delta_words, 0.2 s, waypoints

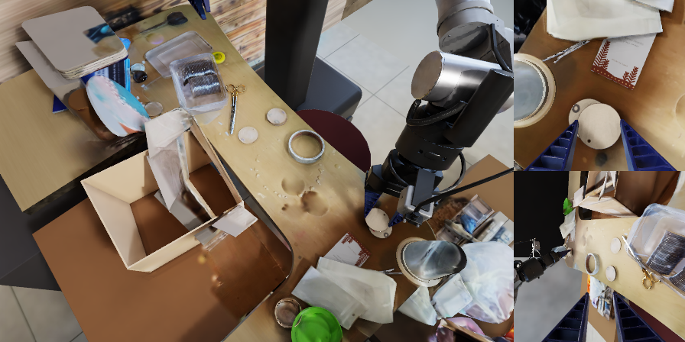R -111 378 574, 32 52 -79, -46 81 35, 28. L 248 541 167, -19 87 -46, -92 0 40, 47. Camera 571, 0 89 45, 100 0 0

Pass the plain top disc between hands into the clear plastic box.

R right 3 near 2 tipaway 0 close 1 L left 4 up 7 away 3 tipaway 0 close 3
